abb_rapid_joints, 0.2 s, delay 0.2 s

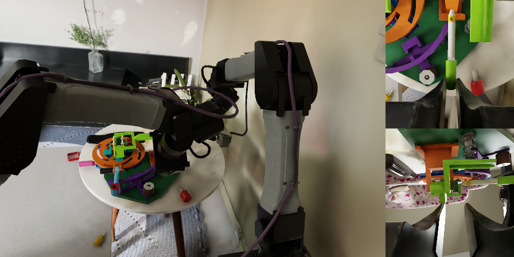R joints 2 116 87 -66 -39 89, 356 -160 115, -9 63 -77, -100 -6 7, 27. L joints -69 129 110 -56 -37 -66, 243 -113 87, 64 2 -77, 3 -100 0, 13. Camera -269 -20 560, 80 -24 -55, -21 -97 11
T_ROB_R: MoveAbsJ [2.4,115.8,86.7,-65.7,-39.1,88.8], vmax, fine, tool0;
T_ROB_R: g_MoveTo 26.9;
T_ROB_L: MoveAbsJ [-69.3,128.5,109.8,-56.3,-37.5,-66.0], vmax, fine, tool0;
T_ROB_L: g_MoveTo 13.5;

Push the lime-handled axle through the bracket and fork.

T_ROB_R: MoveAbsJ [2.5,116.6,86.0,-62.3,-39.1,89.9], vmax, fine, tool0;
T_ROB_R: g_MoveTo 27.5;
T_ROB_L: g_MoveTo 0.0;
